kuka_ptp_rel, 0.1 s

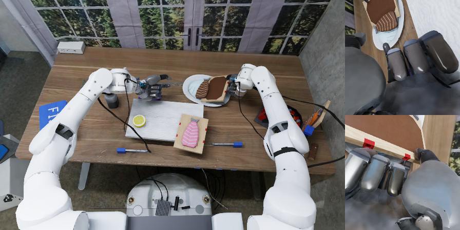R joints -7 -33 -37 -56 94 -47 -53, 729 -309 83, 67 54 -51, 30 44 85, 8, tips -49 -152 232, -50 -168 231, -25 -143 134, -4 -144 128, 9 -151 122. L joints 6 32 49 -77 -101 54 34, 646 -5 166, 11 -99 -12, -4 12 -99, 35, tips -84 136 223, -82 179 223, -40 140 131, -21 144 128, -4 149 121. Camera -2 -2 986, 50 -2 -86, -1 -100 1

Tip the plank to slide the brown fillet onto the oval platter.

R: PTP_REL {A1 -0.50, A2 -1.08, A3 0.34, A4 -0.80, A5 0.31, A6 -0.42, A7 0.28}
R: GRIP(0.0)
L: GRIP(38.2)
